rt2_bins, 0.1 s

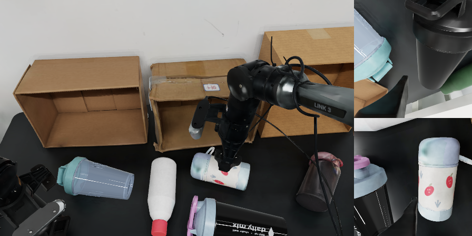R 388 -65 118, 3 7 -100, 95 -31 0, 82. L 268 373 120, 25 28 -93, -75 66 0, 99. Camera 15 44 635, 68 1 -73, -2 -100 -3

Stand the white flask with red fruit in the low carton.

0 128 129 121 125 129 128 1 128 128 128 128 128 128 0
